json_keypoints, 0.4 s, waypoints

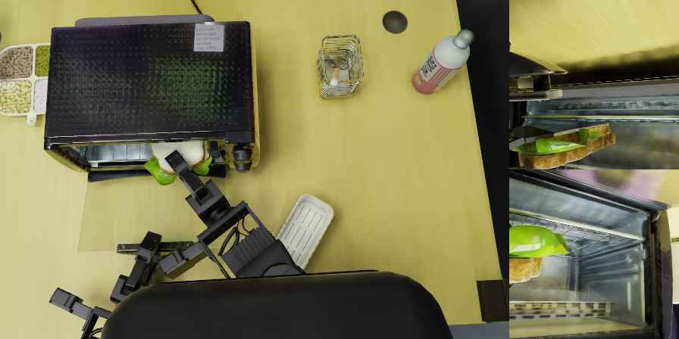R 352 134 125, 79 58 -20, 16 12 98, 32. L 217 188 64, 92 -34 -21, 19 -8 98, 53. Camera 156 5 908, 22 -1 -97, -4 -100 0
{"right": {"points": [257.0, 65.2, 148.7, 348.0, 131.3, 99.5, 356.4, 137.4, 150.8]}, "left": {"points": [107.3, 228.9, 89.2, 224.4, 185.1, 100.0, 210.3, 191.0, 28.3]}}

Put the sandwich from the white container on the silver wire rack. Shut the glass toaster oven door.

{"right": {"points": [304.9, 85.4, 144.0, 401.6, 147.9, 105.9, 406.8, 151.1, 140.9]}, "left": {"points": [107.3, 228.7, 88.7, 224.3, 185.0, 99.3, 210.5, 190.7, 28.6]}}
